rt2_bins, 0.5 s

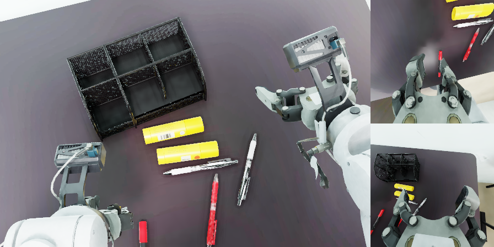R 461 -239 213, 82 12 -56, 14 -99 0, 121. L 338 93 114, 24 -15 -96, -21 -97 10, 35. Camera 221 0 914, 28 -8 -96, -26 -97 0

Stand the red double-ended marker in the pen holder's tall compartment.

0 128 128 128 128 128 128 0 110 107 100 129 161 125 184
